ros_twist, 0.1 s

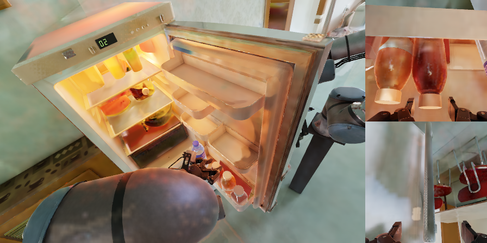R 97 -43 240, -41 76 -50, -88 -47 0, 88. L 297 119 133, -12 -85 -51, 99 -14 -1, 53. Camera 12 381 808, 62 -39 -68, -69 -67 -25

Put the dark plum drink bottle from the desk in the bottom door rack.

right_twist: {linear: {x: 0.000, y: 0.000, z: 0.000}, angular: {x: 0.00, y: 0.00, z: 0.00}}
right_gripper: {position: 0.087}
left_twist: {linear: {x: 0.014, y: 0.093, z: 0.090}, angular: {x: 0.00, y: 0.00, z: 0.00}}
left_gripper: {position: 0.053}
